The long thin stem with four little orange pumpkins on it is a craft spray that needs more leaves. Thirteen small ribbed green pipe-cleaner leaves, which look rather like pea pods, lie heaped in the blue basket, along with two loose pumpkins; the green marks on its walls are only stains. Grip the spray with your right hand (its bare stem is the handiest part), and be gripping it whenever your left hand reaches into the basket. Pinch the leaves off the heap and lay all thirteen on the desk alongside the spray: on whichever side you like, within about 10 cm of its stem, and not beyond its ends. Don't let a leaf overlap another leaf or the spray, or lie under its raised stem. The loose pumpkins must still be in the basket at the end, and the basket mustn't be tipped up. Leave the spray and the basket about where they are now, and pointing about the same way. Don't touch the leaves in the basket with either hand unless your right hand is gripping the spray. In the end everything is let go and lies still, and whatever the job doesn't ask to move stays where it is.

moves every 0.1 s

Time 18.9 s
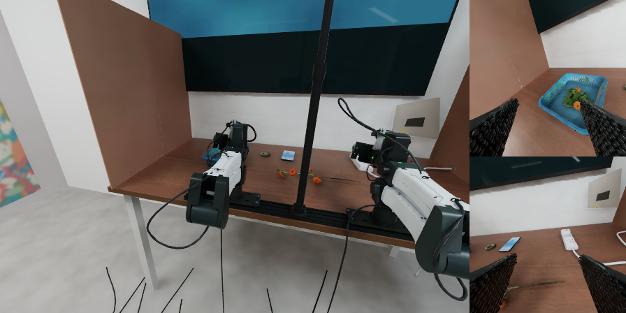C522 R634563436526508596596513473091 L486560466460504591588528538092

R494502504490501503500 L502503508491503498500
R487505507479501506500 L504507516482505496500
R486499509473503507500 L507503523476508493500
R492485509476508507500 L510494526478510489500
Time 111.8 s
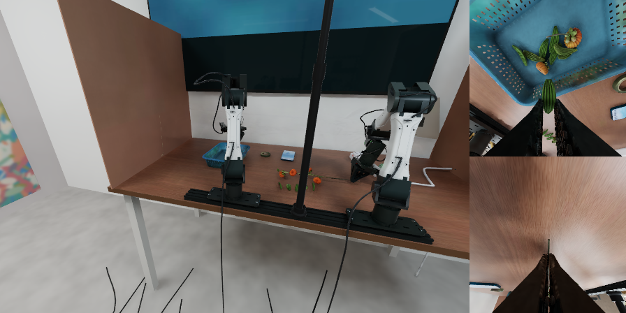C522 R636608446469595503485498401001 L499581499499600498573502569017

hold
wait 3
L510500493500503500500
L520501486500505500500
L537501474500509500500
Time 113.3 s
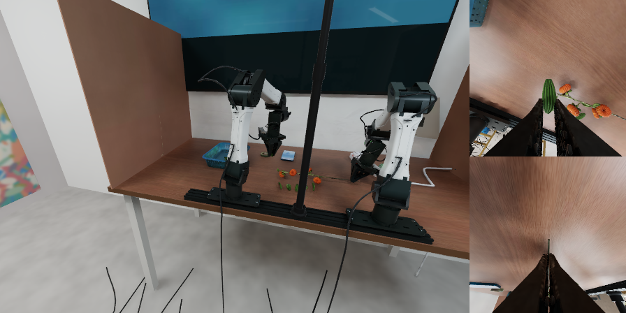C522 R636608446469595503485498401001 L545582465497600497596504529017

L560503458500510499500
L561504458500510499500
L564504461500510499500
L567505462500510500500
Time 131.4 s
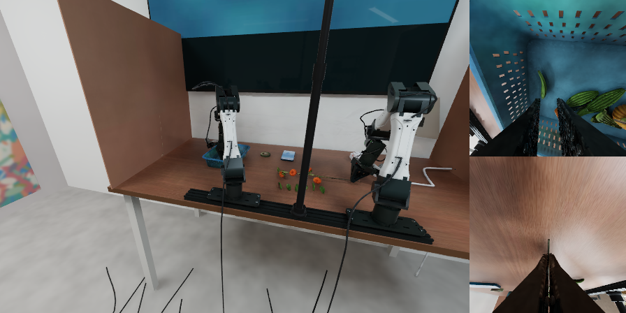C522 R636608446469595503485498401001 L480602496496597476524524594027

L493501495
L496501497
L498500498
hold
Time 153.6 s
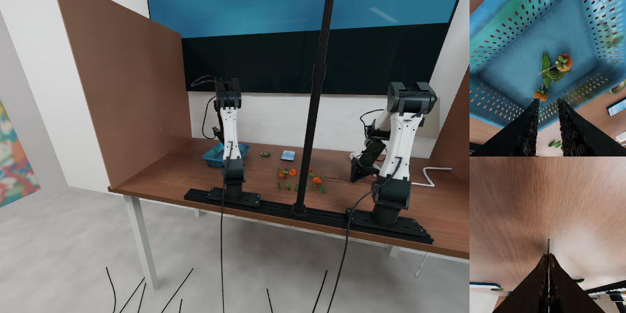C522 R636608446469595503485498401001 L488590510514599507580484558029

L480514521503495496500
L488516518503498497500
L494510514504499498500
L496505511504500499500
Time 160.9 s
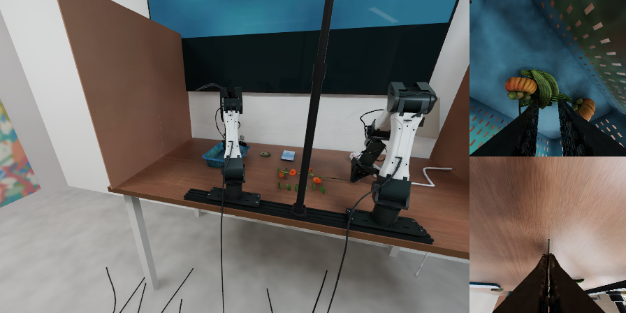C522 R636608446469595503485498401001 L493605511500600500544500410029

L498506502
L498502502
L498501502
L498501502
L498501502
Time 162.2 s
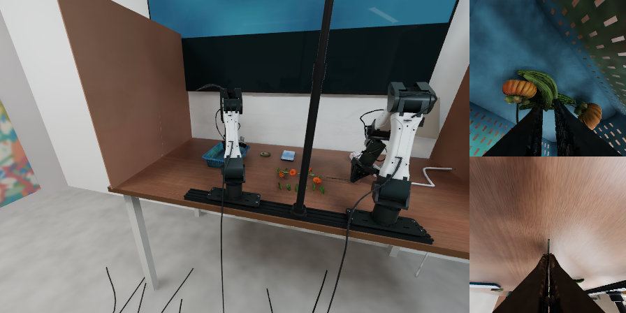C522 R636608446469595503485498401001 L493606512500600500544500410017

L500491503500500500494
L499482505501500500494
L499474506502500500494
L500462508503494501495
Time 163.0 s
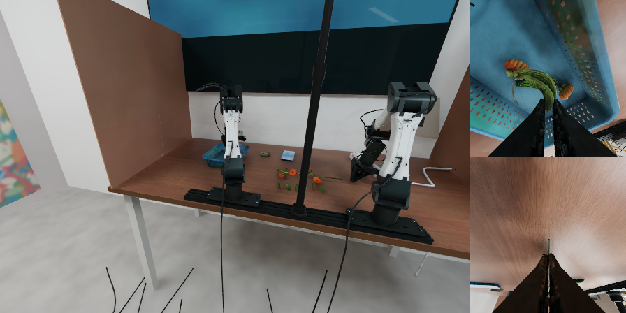C522 R636608446469595503485498401001 L493593507499600493559495420013

L500449467510464502500
L500464461507467502500
L499477465505471501500
L499485480504480501500
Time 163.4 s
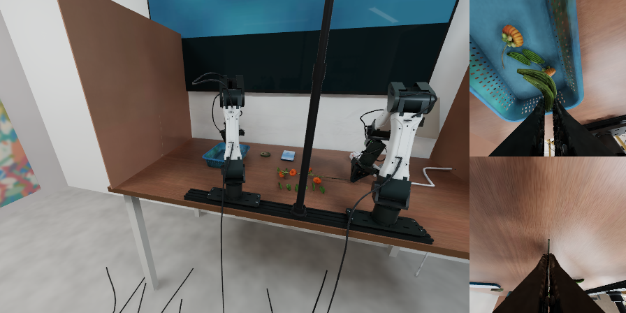C522 R636608446469595503485498401001 L493585495499600495580498440013

L498487491504487500500
L498487499505493500500
L498486500505495500500
L498486500505497500500
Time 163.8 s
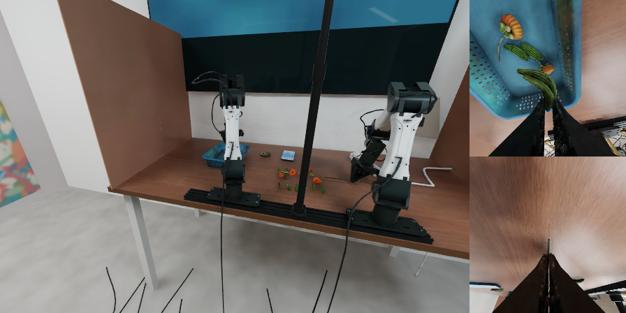C522 R636608446469595503485498401001 L493585494499600495583498445013

L498485500505497500500
L498487500504498500500
L498493500
L499498499
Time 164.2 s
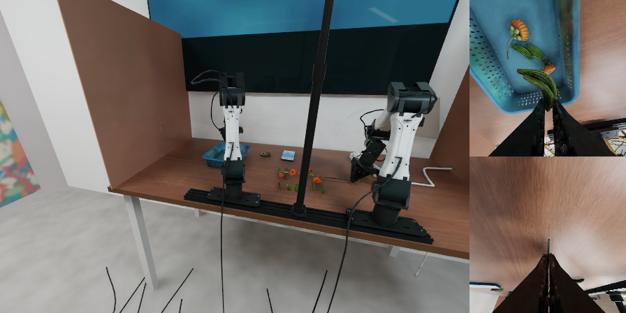C522 R636608446469595503485498401001 L493582494498600499585501447013

hold
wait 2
L512501496500502500500
L525501492
L545501486500505500500
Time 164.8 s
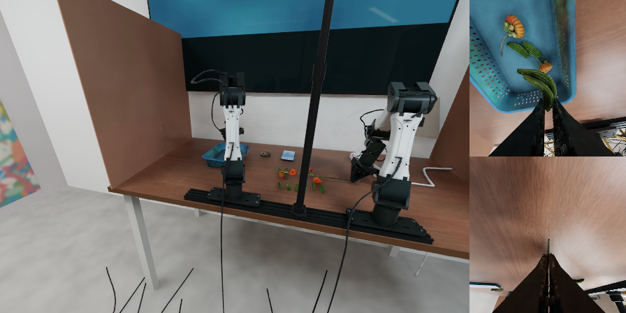C522 R636608446469595503485498401001 L496582492498600498584500446013

L564500483501508500500
L574501480501508500500
L578502478501507500500
L579503476501506500500
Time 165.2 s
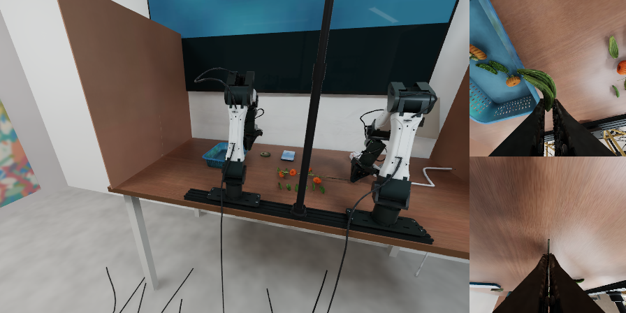C522 R636608446469595503485498401001 L520582485498600499577501436013

L579503475500506500500
L579502475500505500500
L579503477500505500500
L582503480500505499500
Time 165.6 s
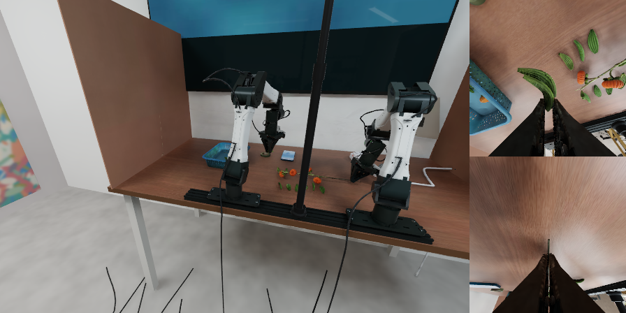C522 R636608446469595503485498401001 L546582477498600501569502428013

L582506480500505500500
L579509478499504500500
L577512478499504500500
L564524482498504501500
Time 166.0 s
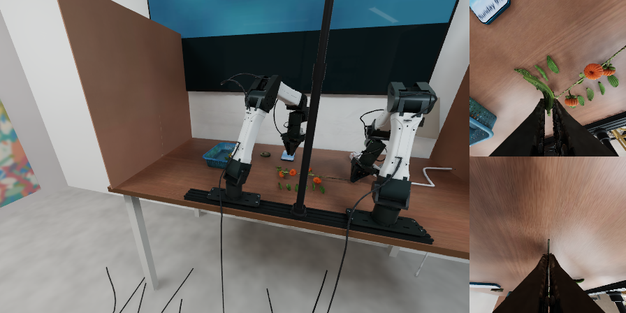C522 R636608446469595503485498401001 L571584470499600502563503422013

L554535484498504501500
L535543489498504501500
L525545493499504501500
L513541494498503501500
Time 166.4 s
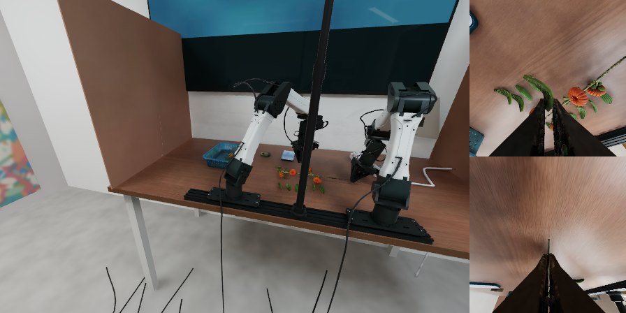C522 R636608446469595503485498401001 L582594468501600504560502420013

L504542491497502504500
L501537490496502504500
L501531490497502504500
L501523491497502503500
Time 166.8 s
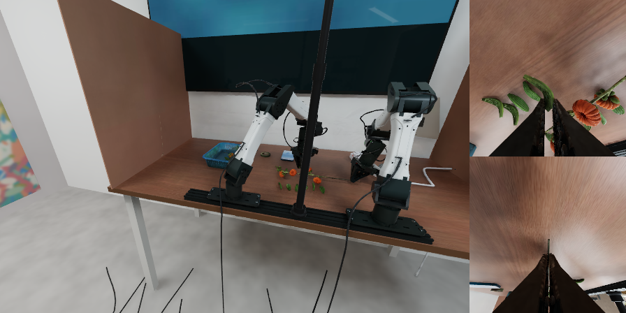C522 R636608446469595503485498401001 L582601468500600503561502420013

L502519491497502503500
L502517491497502503500
L502517491497502503500
L502517491497502503517
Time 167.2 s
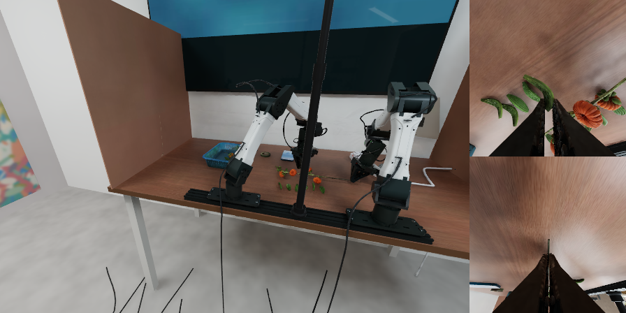C522 R636608446469595503485498401001 L583601468500600503560502420016

L502518491497502503517
L501514492498502503510
L501508495
L502503497
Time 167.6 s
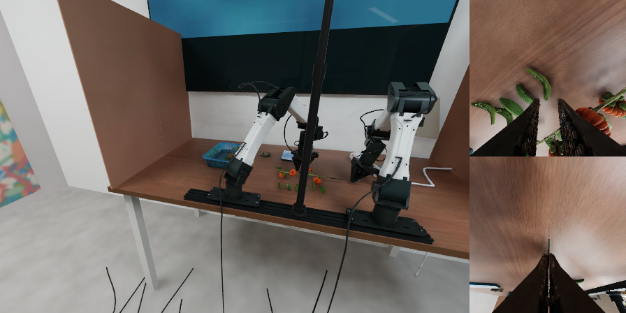C522 R636608446469595503485498401001 L582605467497600502560503420029

L501503497
L501503497
L502502497
L501502497
L501502498
L502501498
L501501498
L502501498
L502500498
L502500498
L502495498
L502489498
L500476501499499499500
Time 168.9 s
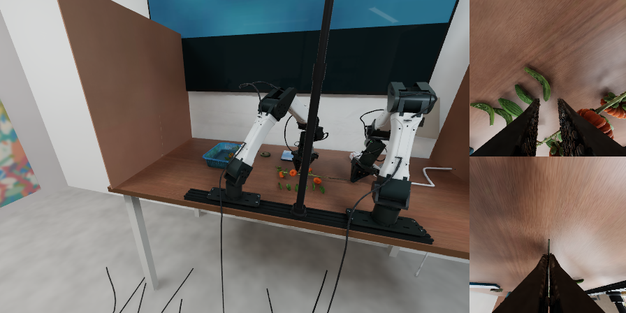C522 R636608446469595503486498401001 L582605466495600501559503419029

L499462503
L487456518501494496500
L476453535504490494500
L462458545505488494500
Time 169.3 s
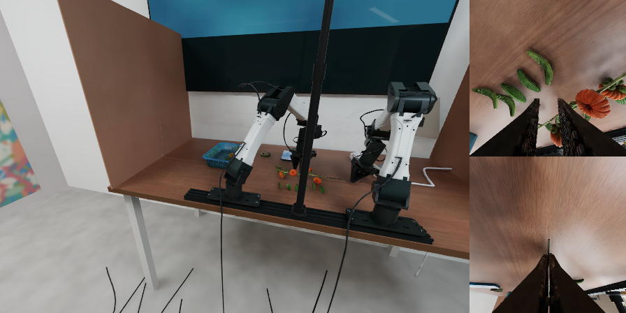C522 R636608446469595503486498401001 L577600466492600495562501422029

L454462554507486494500
L455476548507489495500
L457489538506491497500
L468499527505493498500
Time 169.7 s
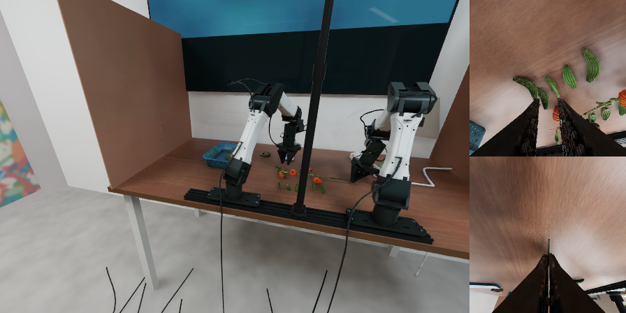C522 R636608446469595503485498401001 L565599478495600495572500431029

L477501521505494498500
L485499516505496498500
L488497514505497498500
L489493513504497499500
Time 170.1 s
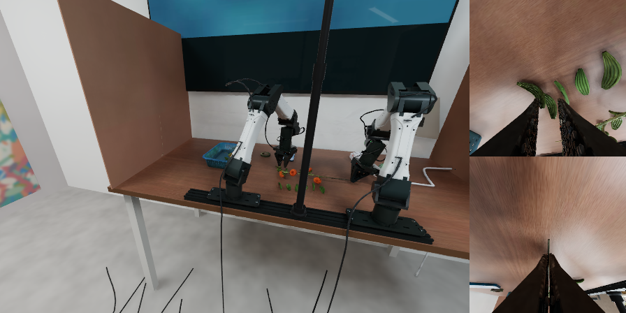C522 R636608446469595503485498401001 L563603479496600496574500432029

L488490512504497499500
L489489513504497499500
L489488513504497499500
L489487513504497499500
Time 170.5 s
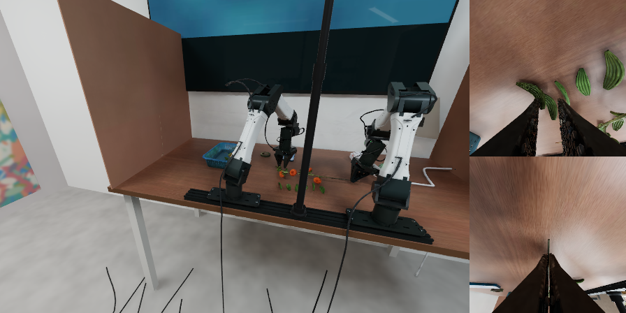C522 R636608446469595503485498401001 L562604480496600496574500433029

L490487513504497499500
L492488511504498499500
L496488508504500499500
L498489505503501499500
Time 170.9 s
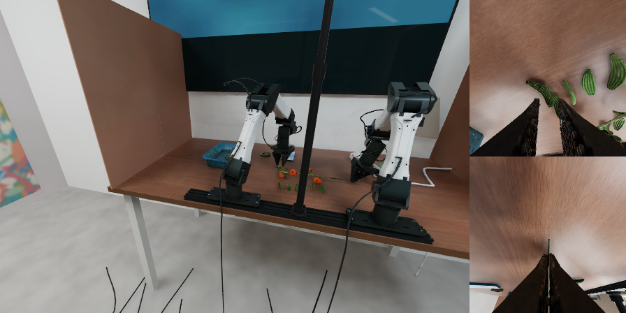C522 R636608446469595503485498401001 L560602482498600498576500434029

L499493503
L499497502
hold
hold
L499501502501493501500
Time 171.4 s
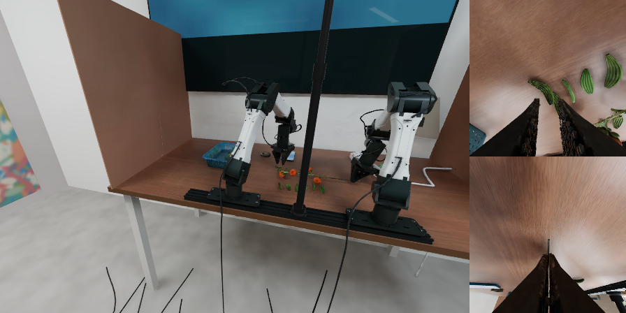C522 R636608446469595503485498401001 L560601482498600499575500434029

L499501502501485501500
L498502502501479501500
L498503502500476500500
L498504502500474500500
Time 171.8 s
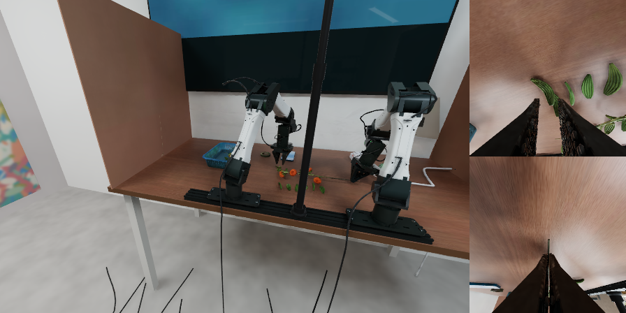C522 R636608446469595503485498401001 L560601483498600499585501447029

L497504502500473500500
L498505501500473501500
L497506500499473501500
L497506500499473501500
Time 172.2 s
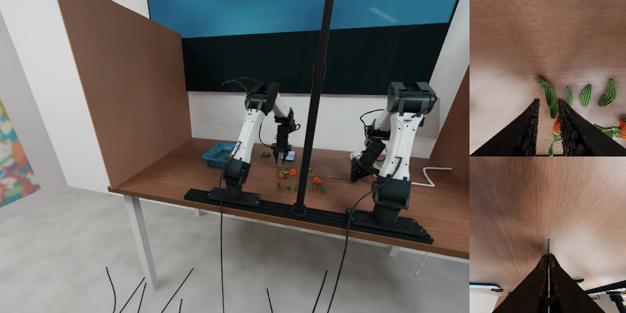C522 R636608446469595503485498401001 L559601484498600499595502469029

L497507501499472501500
L497508501499472501500
L497508501499472501500
L497509500499473501500
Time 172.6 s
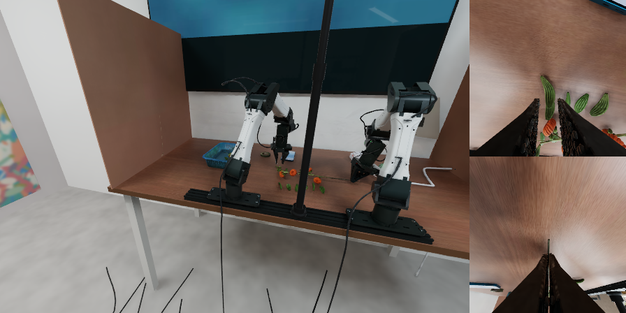C522 R636608446469595503485498401001 L558601485498600499600502494029

L497510500499473501500
L497513499498480502500
L497516498498487502500
L497519498498492502500
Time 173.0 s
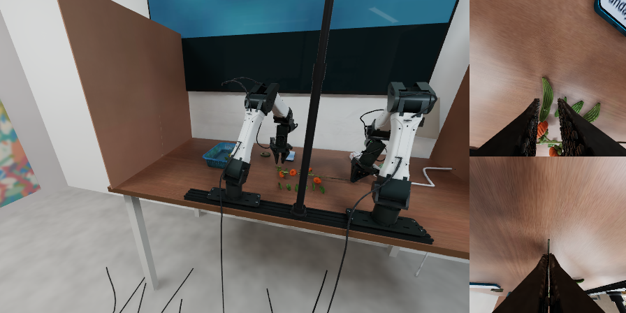C522 R636608446469595503485498401001 L558601486500600500599500511029

L496522496497495502500
L496523495497496503500
L496525495497497503500
L496525495496498503500
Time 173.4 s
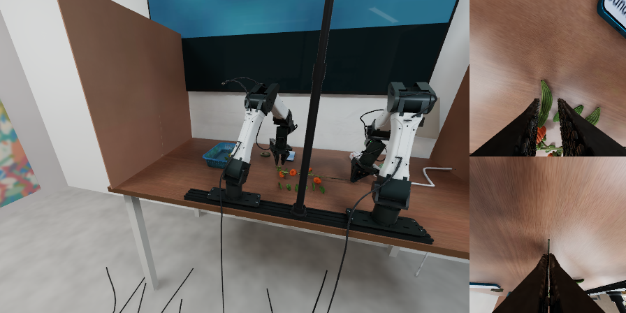C522 R636608446469595503485498401001 L559603487501600502599499513029

L495525494496498504500
L495524494496498504500
L495521494496498504500
L495519494496498504500
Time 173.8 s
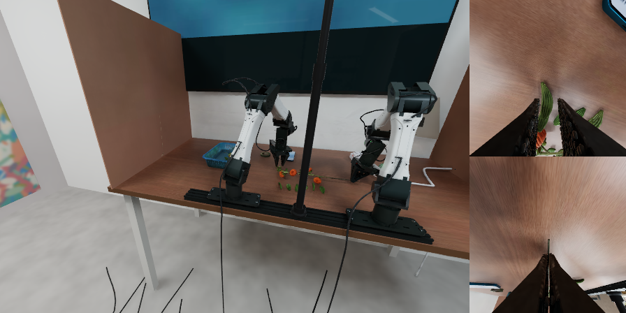C522 R636608446469595503485498401001 L559605486501600502599499513029

L495519494496498504500
L495519494496498504500
L495519494496498504500
L496515495496499503495
L498509497498499502495
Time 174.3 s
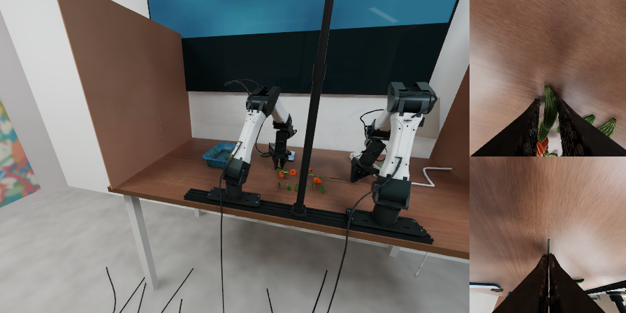C522 R636608446469595503485498401001 L557609485498600498599503514026

L500503500500500501494
L500501500500500500494
L500501500500500500494
L501501500500500500494
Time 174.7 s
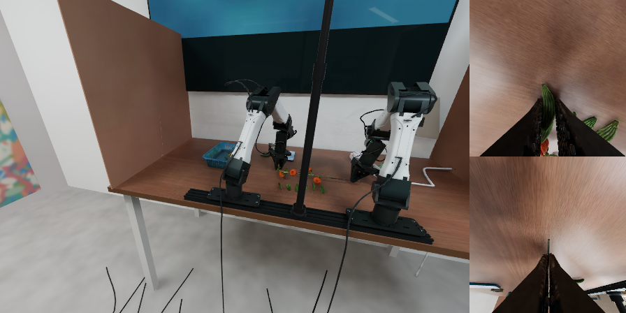C522 R636608446469595503485498401001 L557609485497600498599503515020

L502497500500500500494
L502492501500501500495
L503483502500501499495
L504473504500501499507
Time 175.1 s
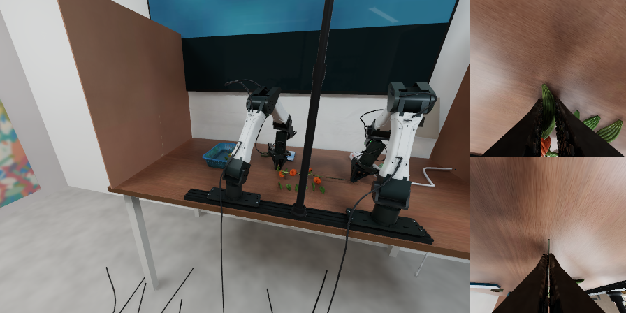C522 R636608446469595503485498401001 L556609484495600496599506515019

L507459507502501498500
L509448509504501496500
L511436506505507495500
L513424503506513494500
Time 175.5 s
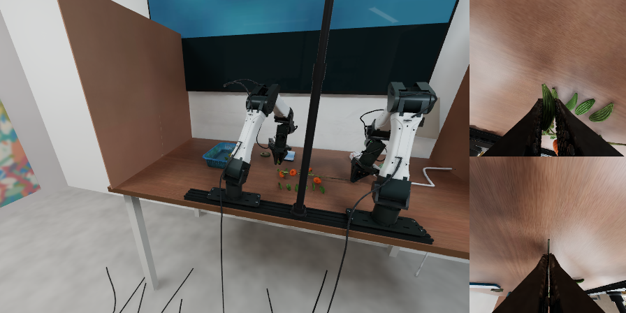C522 R636608446469595503485498401001 L555599483491599491599510513019

L526431486507520492500
L536446467507524492500
L536464459505524494500
L529475462503520495500
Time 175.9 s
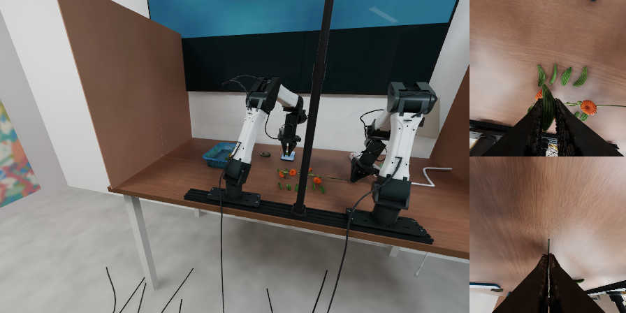C522 R636608446469595503485498401001 L565586474495600497600505492019

L513483477502512497500
L505486488501506497500
L502485494501504497500
L503485495502504496500
L503485495502504496500
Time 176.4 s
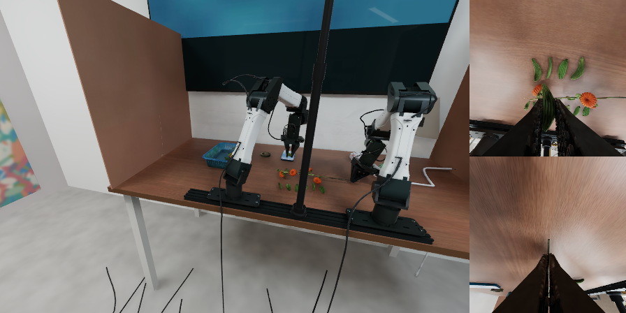C522 R636608446469595503485498401001 L566585471494600497599505487019

L503485495502503496500
L504487496502503497500
L503493496
L502498498
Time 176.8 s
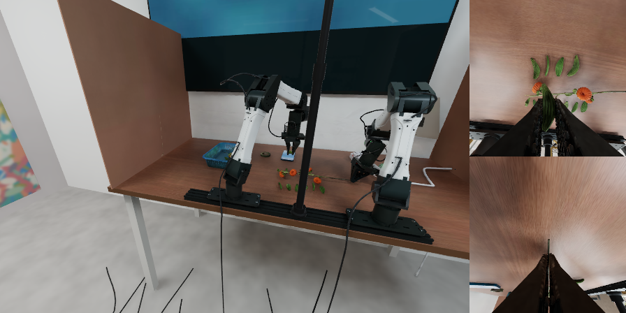C522 R636608446469595503485498401001 L567582470497600500599503485019

hold
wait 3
L512500500501501498500
L523501500504502497500
L543503500508504496500
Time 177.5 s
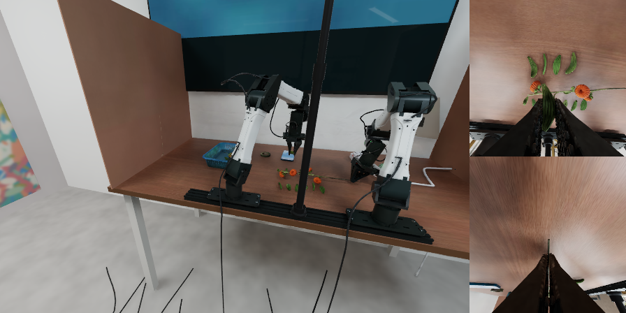C522 R636608446469595503485498401001 L570581468498600501598502481019

L558506501511504496500
L568512503513504497500
L570517504515503499500
L567521507516502499500
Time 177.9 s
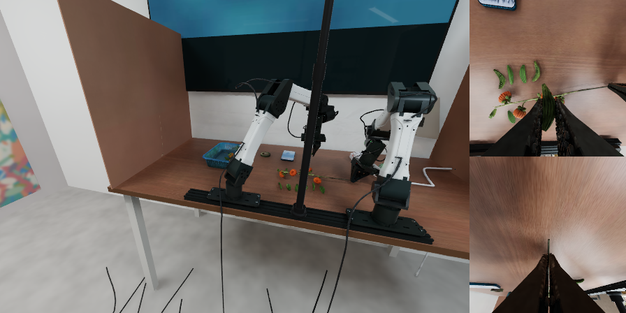C522 R636608446469595503485498401001 L594582466506599513596498471019

L563523509517502499500
L548534510516501500500
L535543511515500500500
L518547510512499502500
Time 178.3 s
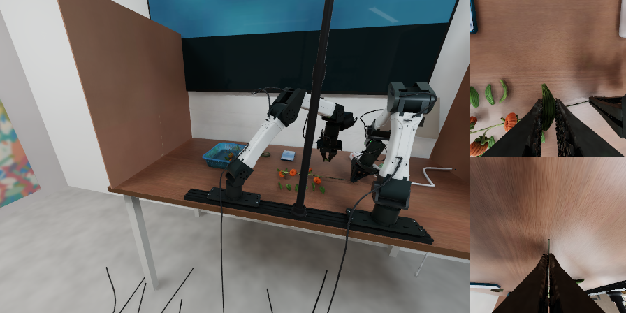C522 R636608446469595503485498401001 L612589467514595528594496465019

L504551509510499504500
L493551506506498507500
L490549505503498508500
L491540504502498507500
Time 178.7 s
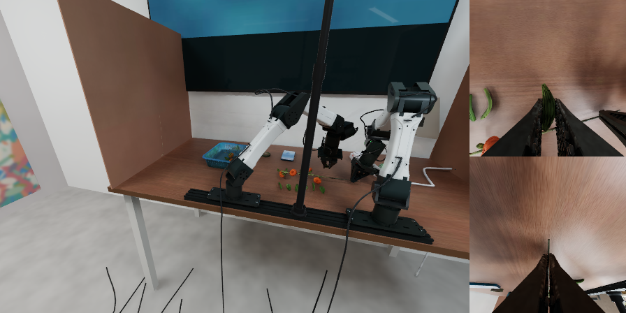C522 R636608446469595503485498401001 L614599468514594533594498465019

L493533504502498505500
L492526503502498505500
L492524503502498505500
L493522503501498505500
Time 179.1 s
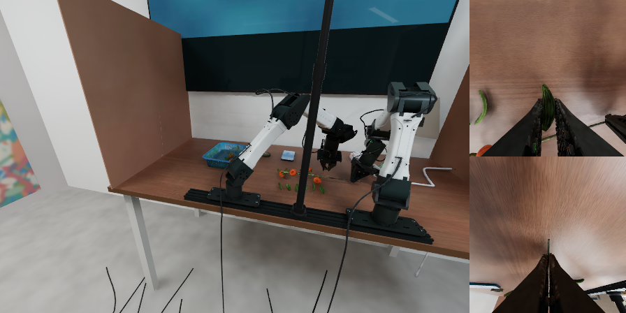C522 R636608446469595503485498401001 L614601468514593533594498466019

L493521503501498505500
L493521503501498505514
L494521502501498505512
L494518502501499504506
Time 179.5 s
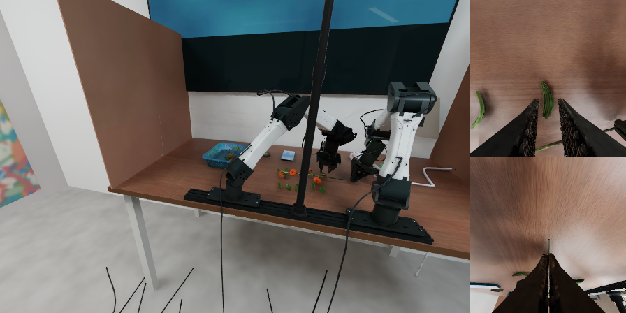C522 R636608446469595503485498401001 L613605468511594533594501466031

L496511501
L498504501
hold
hold
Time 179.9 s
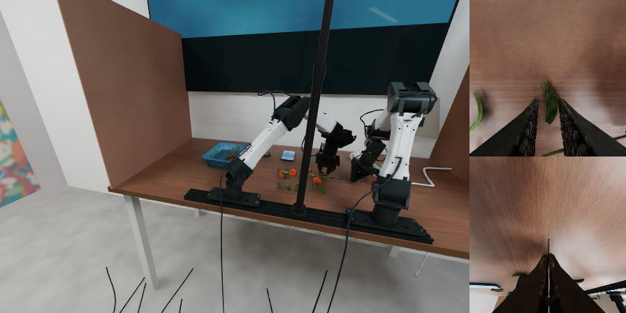C522 R636608446469595503485498401001 L612606468509593534594503466031

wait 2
L499495497
L499489495
L497475490
L495460487500499499500
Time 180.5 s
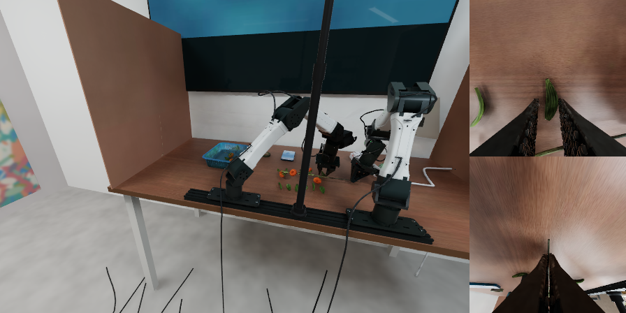C522 R636608446469595503485498401001 L610607466506594533594506466031

L486439489498493495500
L480419493498488491500
L462425509497483487500
L446445521495481487500
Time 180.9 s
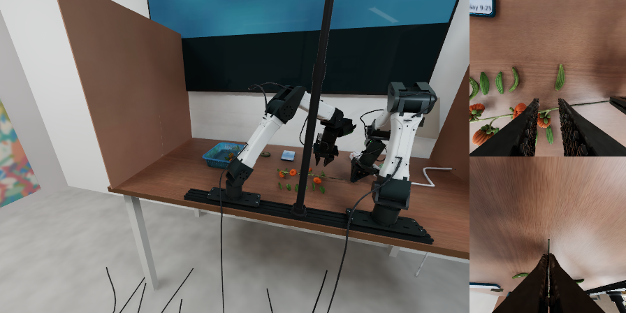C522 R636608446469595503485498401001 L600591463504595531597504475031

L429470532491479491500
L427483537491479492500
L430485533491481491500
L432483531492482490500
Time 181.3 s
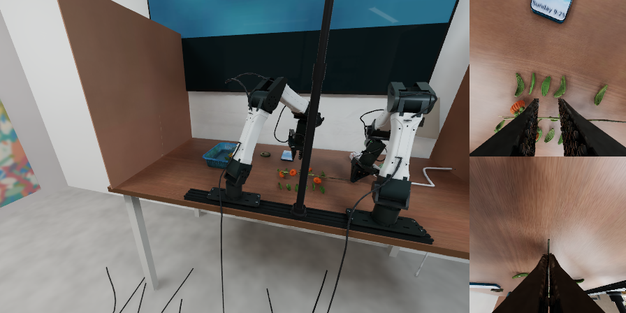C522 R636608446469595503485498401001 L573589476499597523600501501030

L433481531492483490500
L433482532493484491500
L433484531493485492500
L432486529493486493500
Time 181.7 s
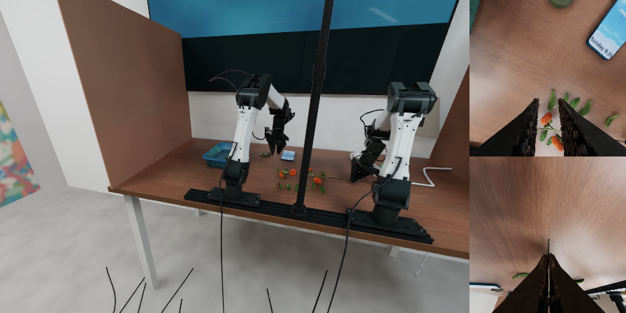C522 R636608446469595503485498401001 L548588488498599515597498525030

L432486529494486493500
L433485530495486493500
L434484533496486494500
L436484539497485494500
